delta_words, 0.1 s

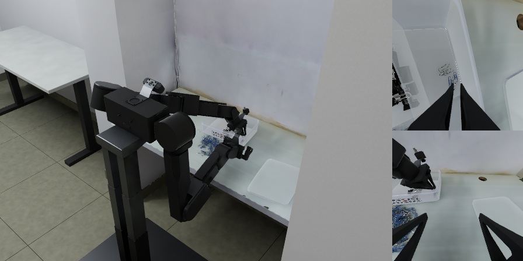R 228 1094 1461, 61 36 71, 76 -1 -65, 99. L 259 1164 1666, 49 87 3, 61 -32 -72, 13. Camera 1214, 0 56 83, 100 0 0

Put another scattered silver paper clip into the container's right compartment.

R close 1 L right 0 tipaway 0 open 2
